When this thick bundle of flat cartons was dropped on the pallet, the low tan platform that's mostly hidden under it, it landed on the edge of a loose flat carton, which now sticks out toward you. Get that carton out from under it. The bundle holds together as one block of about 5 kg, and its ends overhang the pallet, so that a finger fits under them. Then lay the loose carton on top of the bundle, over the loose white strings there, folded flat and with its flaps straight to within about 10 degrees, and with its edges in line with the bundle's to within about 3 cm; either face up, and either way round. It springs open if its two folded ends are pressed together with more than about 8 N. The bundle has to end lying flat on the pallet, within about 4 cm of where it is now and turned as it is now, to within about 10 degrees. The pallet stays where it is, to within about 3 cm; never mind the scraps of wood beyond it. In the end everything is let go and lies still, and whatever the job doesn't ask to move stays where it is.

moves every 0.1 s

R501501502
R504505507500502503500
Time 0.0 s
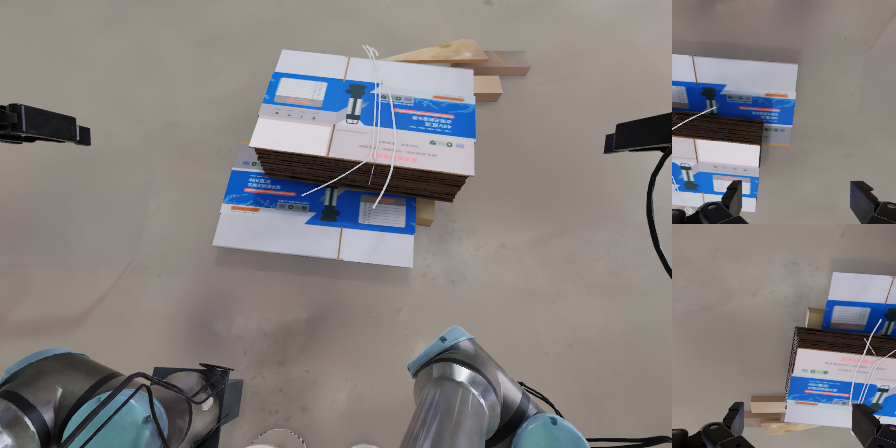C569 R590585306504588547400501507087 L406585313504588547400502506088

R509511515499504507500
R515518525498507512500
R522527535497510518500
R528537545496513522500
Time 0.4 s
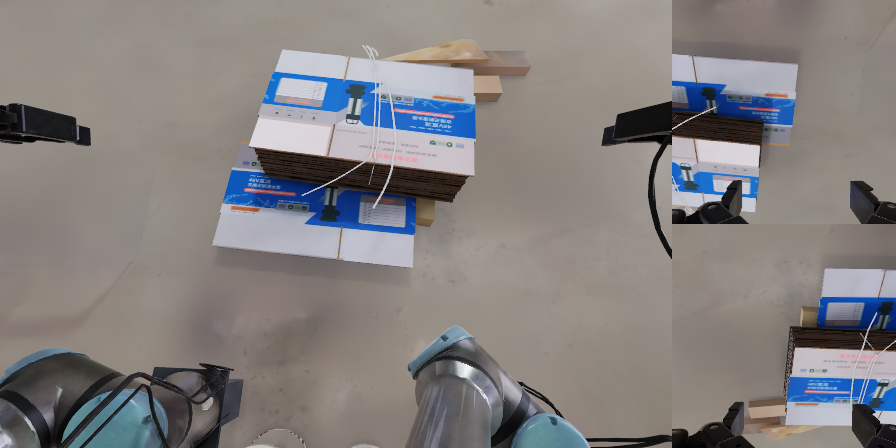C569 R593589311499589546401493512087 L406585313504588547400502506088

R534548553495516527500
R538560560493519531500
R541572565491521535500
R542585568489524538500
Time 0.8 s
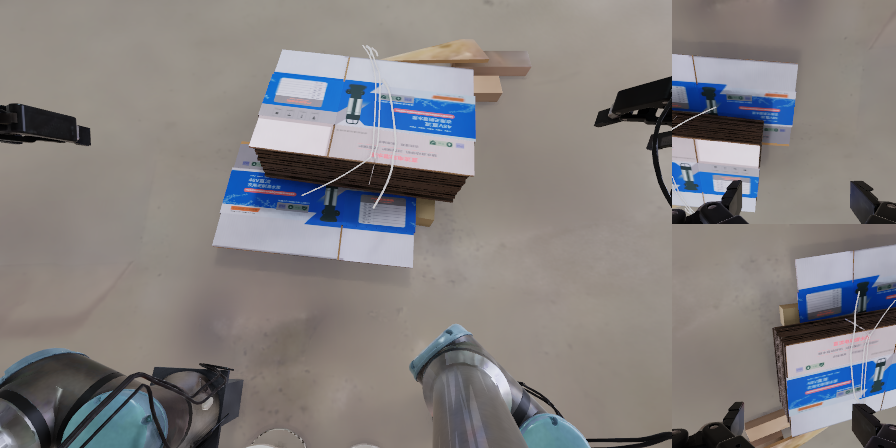C569 R601602325483589542409470527087 L406585313504588547400502506088

R542598570487526541500
R532579553489521532500
R529588552488523533500
R527599550485524535500
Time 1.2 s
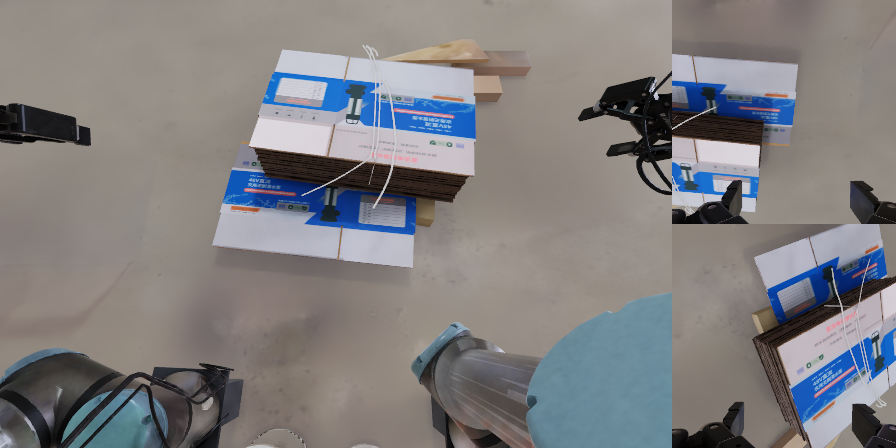C569 R610624339464585538428449547087 L406585313504588547400502506088

R525616551482527539500
R519596539485522531500
R515607537483524533500
R510616533481525535500
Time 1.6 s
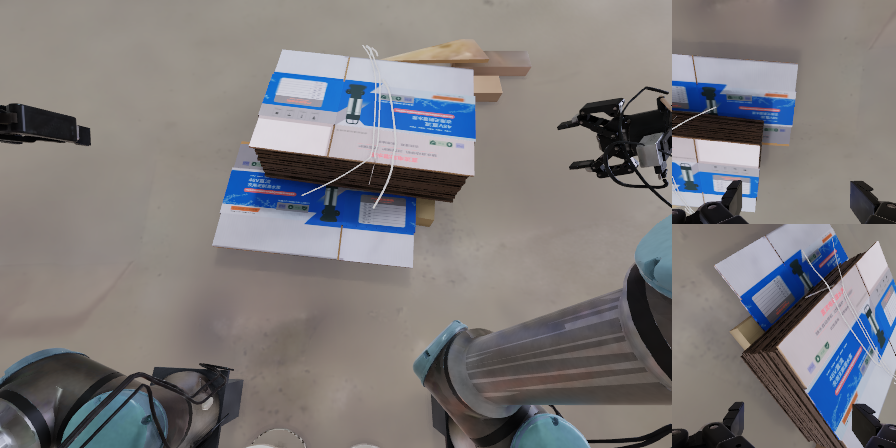C569 R615649350448577536456440567087 L406585313504588547400502506088

R505632531477527538500
R503607523482522531500
R497614518480523532500
R491618513478523533500
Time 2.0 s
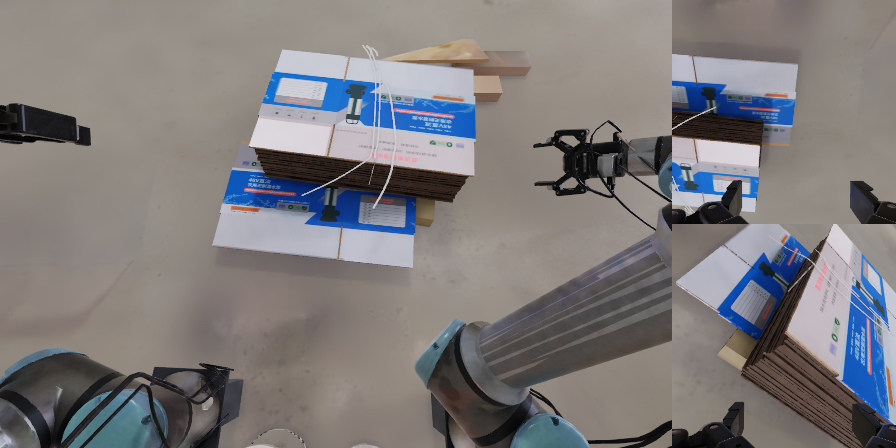C569 R616677356435567536488444582087 L406585313504588547400502506088

R484627508475524535500
R486601505480519528500
R481602500479519528500
R476600496479518528500
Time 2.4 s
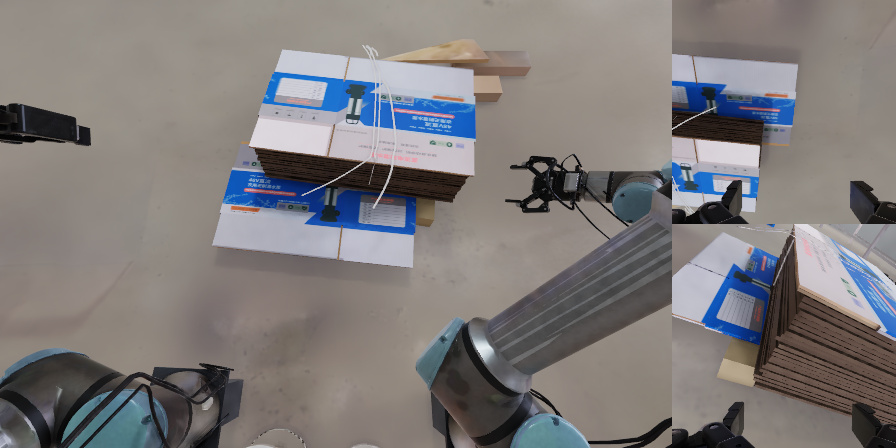C569 R612704357425555537516461591087 L406585313504588547400502506088

R472603493478519528500
R468601490478518528500
R468593488479517526500
R470580487482514523500
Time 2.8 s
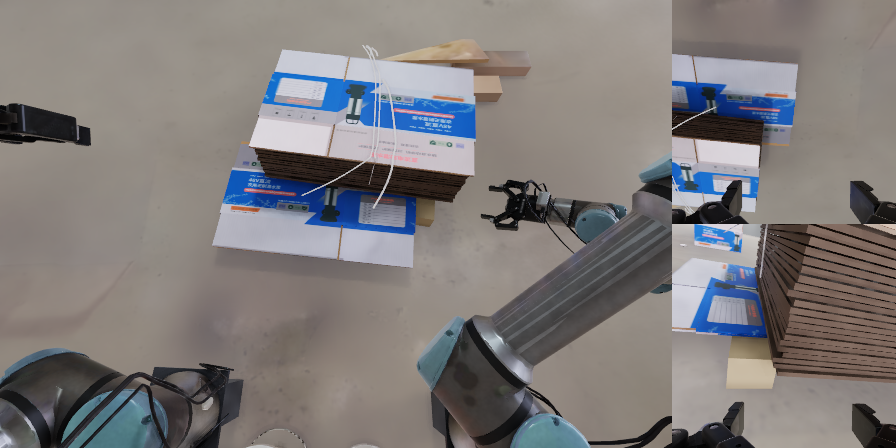C569 R605727355420544540536484592087 L406585313504588547400502506088

R474564488485511518500
R480546491489508513500
R487529494493505508500
R493517497496503505500
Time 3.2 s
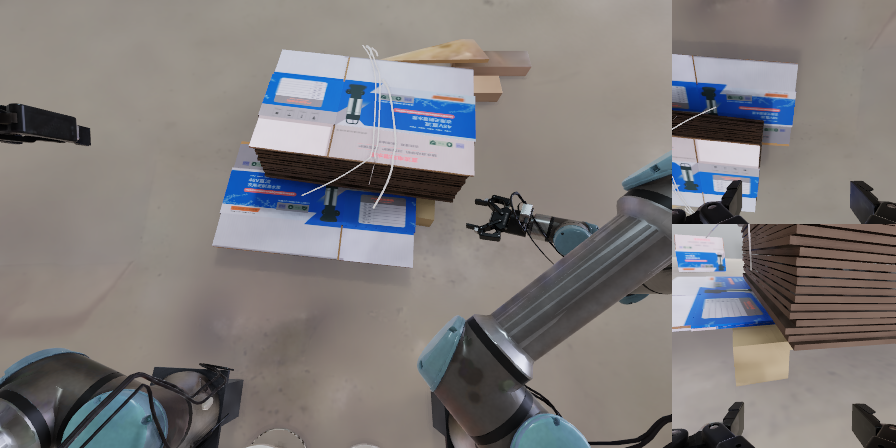C569 R599740353417538542544498590087 L406585313504588547400502506088

R497509498498502503500
R499505499
R500502500
hold
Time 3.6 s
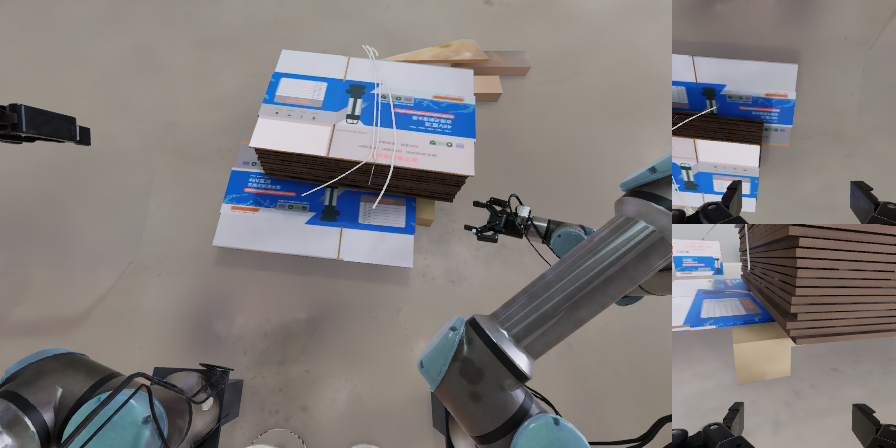C569 R599741352417537542545500589087 L406586313504588547400502506088

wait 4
L501501501
L502504503497498499500
L504508507494495497500
L507514512489492495500
L509520518484488493500
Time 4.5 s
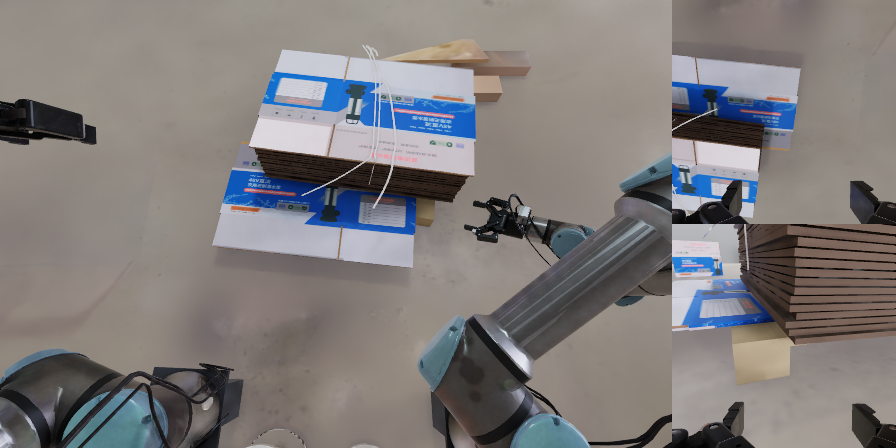C569 R599742352417537542546500589087 L407587314504590543400504502088

L512528523479484491500
L513535529475479489500
L514543534470475488500
L513550538467470486500
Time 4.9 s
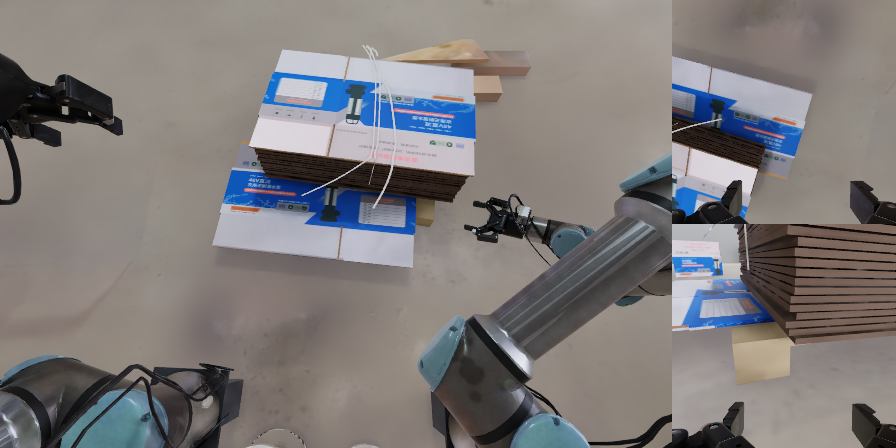C569 R599742352417537542546500589087 L410594320506596528401510488088

L512558542463466486500
L510566545459462485500
L507574548456458485500
L503581550453454485500
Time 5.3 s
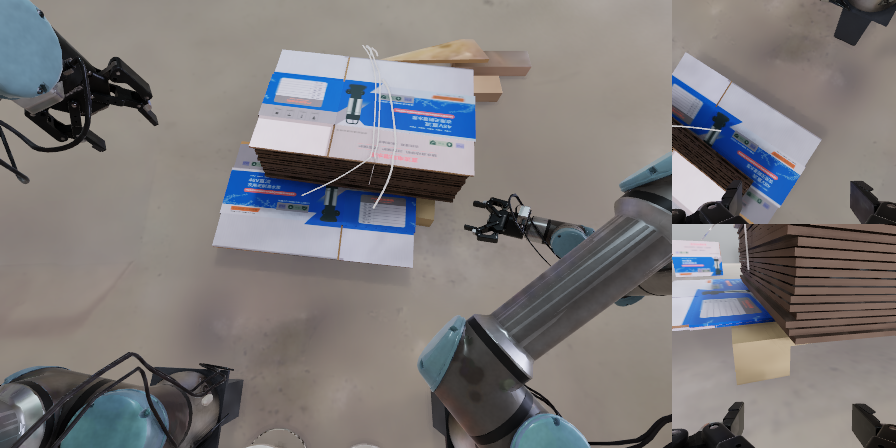C569 R599742352417537542546500589087 L413610331516599496413512453088

L499588551451451486500
L494595551449448487500
L489601551447446488500
L484607549445445490500
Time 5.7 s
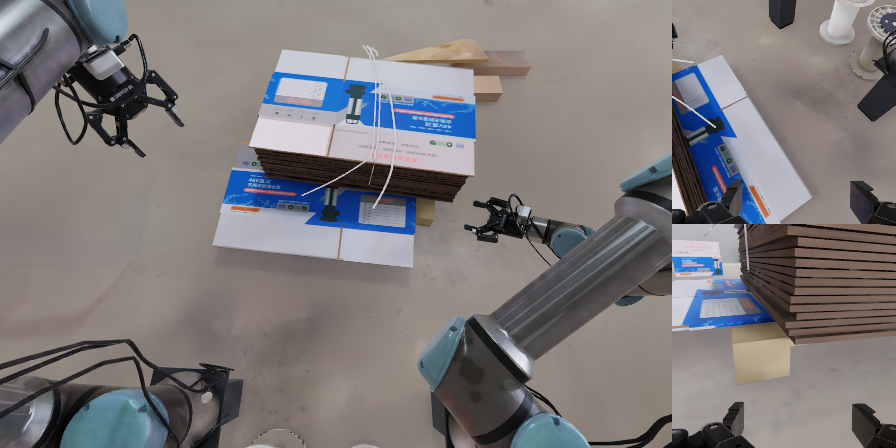C569 R599741352417537542546500589087 L413632343535588467441493420088

L479613547443445491500
L475618543442445492500
L479591532456458494500
L476594528455459494500
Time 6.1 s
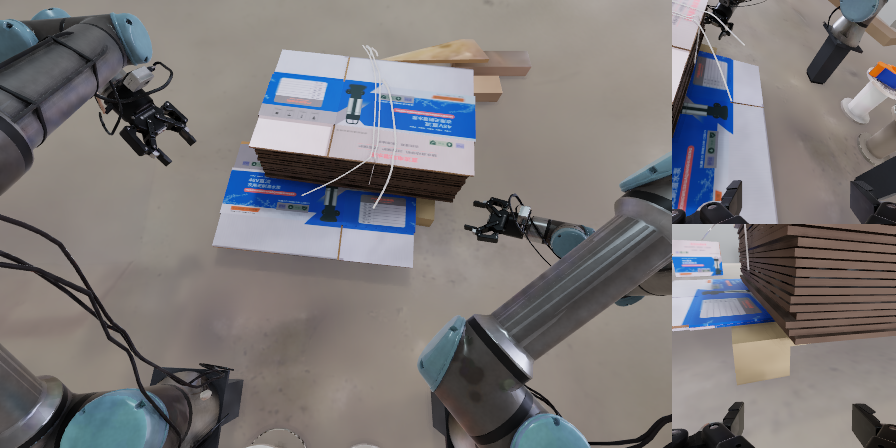C569 R599741352417537542546500589087 L408658354558565452477457413088

L474597524455460494500
L470606522451458494500
L467614519448458494500
L466617515448459494500
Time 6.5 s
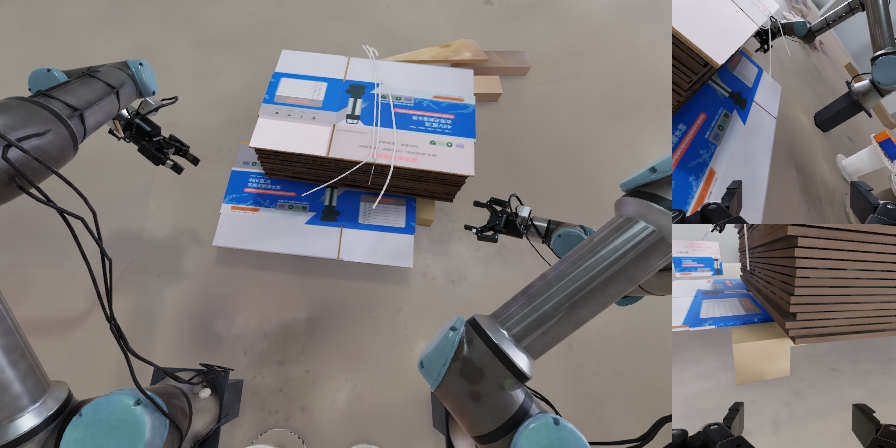C569 R599741352417537542546500589087 L401682359577543454501426432088

L467615509449461493500
L468610504452464493500
L471602500456468493500
L475591496461473494500
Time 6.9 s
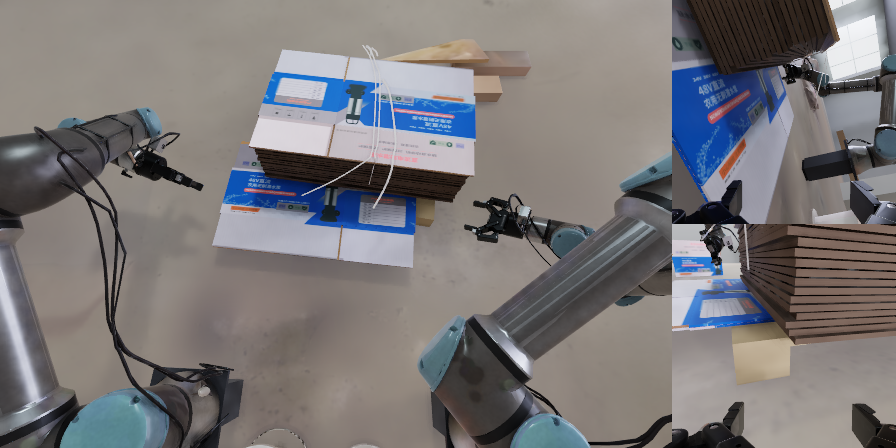C569 R599741352417537542546500589087 L393708361592522467511406469088

L479578495467478495500
L483563494474483496500
L488546495481487497500
L492530496488492498500
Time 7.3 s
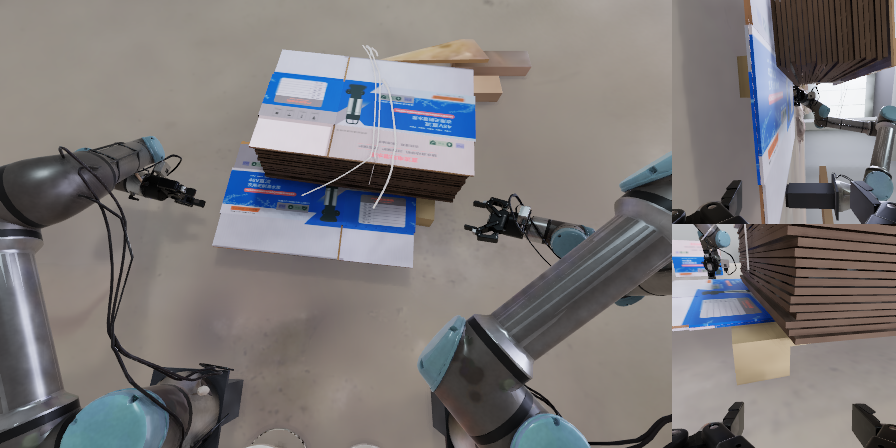C569 R599741352417537542546500589087 L389724360597512478511401493088

L496517498493495499500
L498509499497497499500
L499505500
L499503500
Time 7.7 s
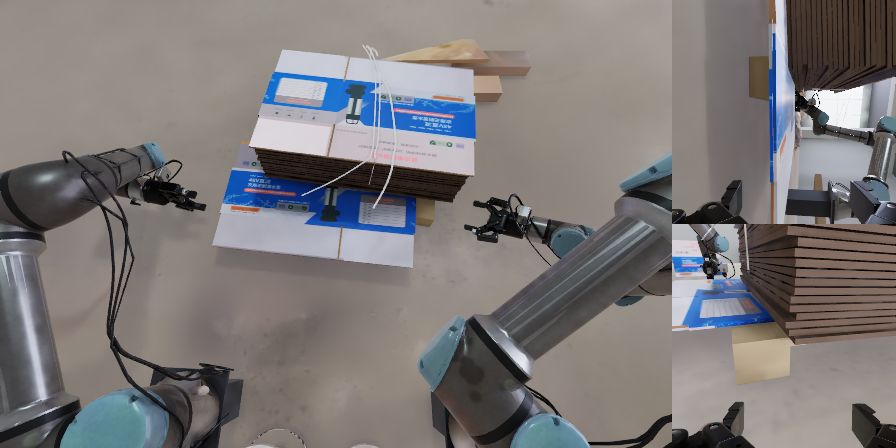C569 R599741352417537542546500589087 L389727359597510480510401498088

hold
hold
hold
hold
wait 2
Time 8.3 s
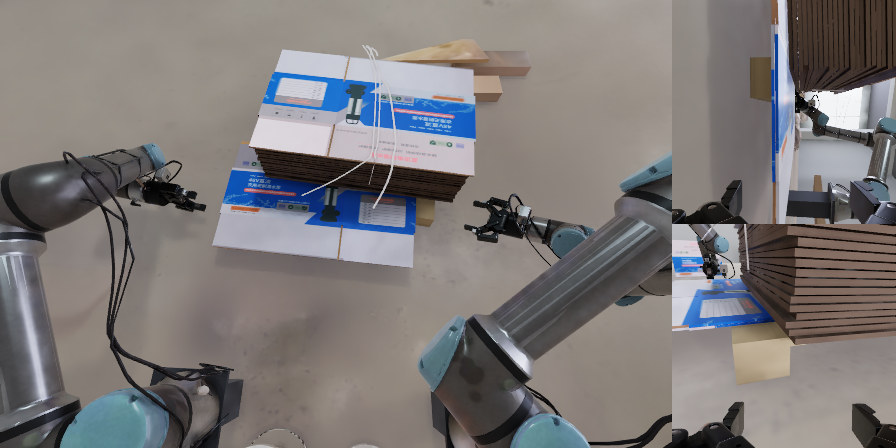C569 R599741352417537542546500589087 L388728359598510481510401498088

R495502503500500500460 L503501499500501500460
R491503507500500500460 L506503499500501500460
R486505510500500500460 L509505498500501500460
R483506513 L512507497
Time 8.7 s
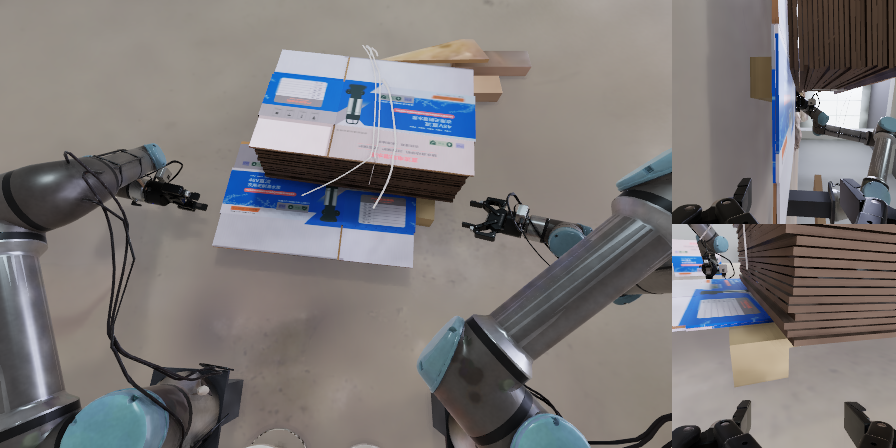C569 R597742354417537542546500589070 L389728359598510480510401498068

R483506513500500500460 L512507497500500500468
R482505513500500500460 L514508497499500500482
R481505513500500500460 L514508497499500500495
R480505513500500500460 L515508497500500500495
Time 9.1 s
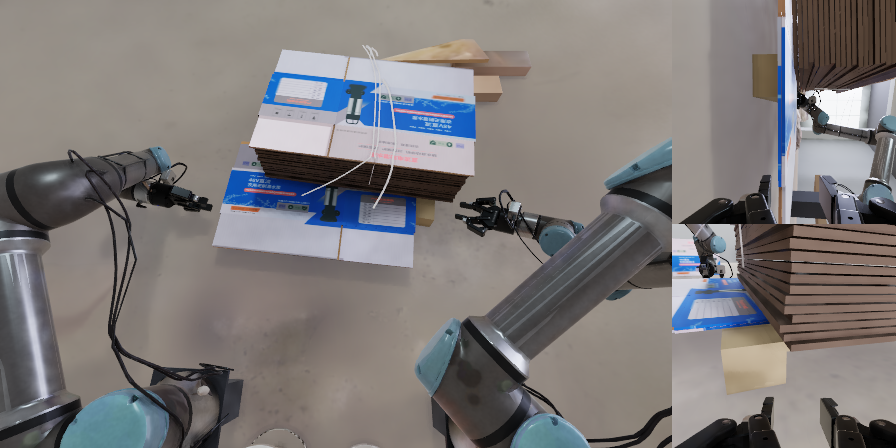C569 R593743357417537542546500589035 L392730359598510480510401498043

R479505513500500500460 L516508497
R478505513500500500471 L516508497
R478504512500500500485 L517508497
R481504510500500500492 L514506498
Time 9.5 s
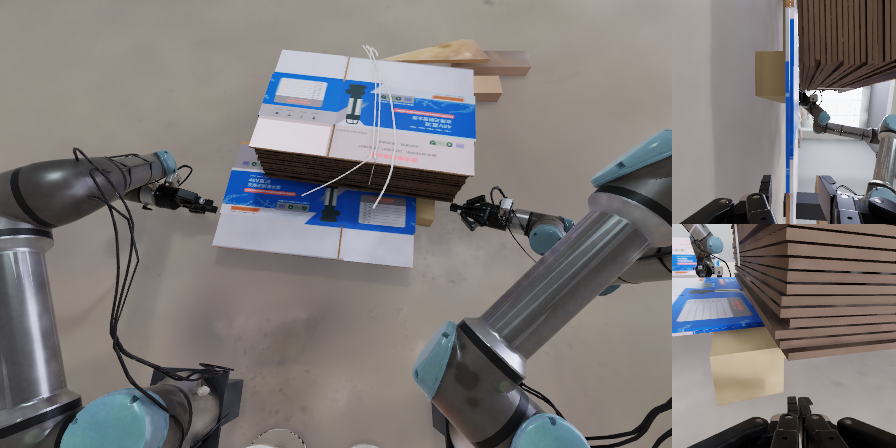C569 R589744360418537543546500589002 L396732358598510480510400498042

R481502510 L516504497
R480501510 L518503497
R479500510 L521502497
R478500510 L523502496
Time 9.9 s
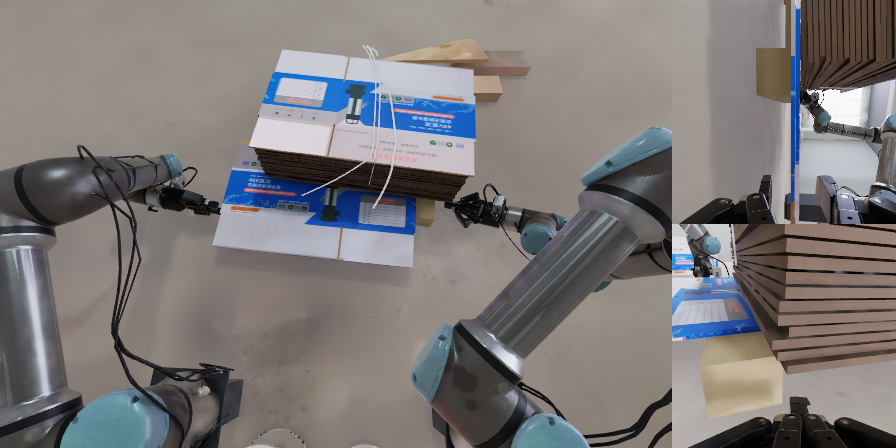C569 R584744363418537543546500589000 L400734357598510480510400498042

R482500508 L519501497
R486497506 L519500497
R491494503 L520500497
R494492501 L521499497
